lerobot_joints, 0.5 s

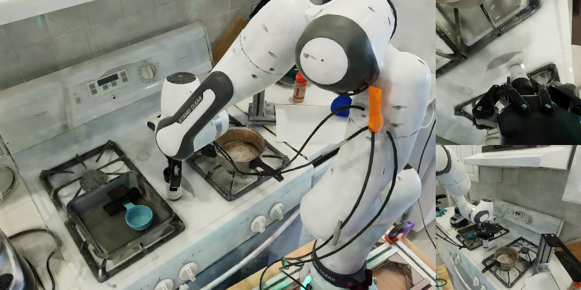R joints -5 4 30 -145 9 154 -49, 427 222 56, 3 14 -99, -92 38 3, 53. Camera -271 481 884, 63 -37 -68, -51 -86 0
{"j1.pos": -4.7, "j2.pos": 4.3, "j3.pos": 30.3, "j4.pos": -145.2, "j5.pos": 8.9, "j6.pos": 153.8, "j7.pos": -49.1, "grip.pos": 59}

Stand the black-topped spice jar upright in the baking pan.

{"j1.pos": -4.8, "j2.pos": 4.0, "j3.pos": 30.9, "j4.pos": -145.9, "j5.pos": 6.7, "j6.pos": 155.6, "j7.pos": -46.5, "grip.pos": 5}
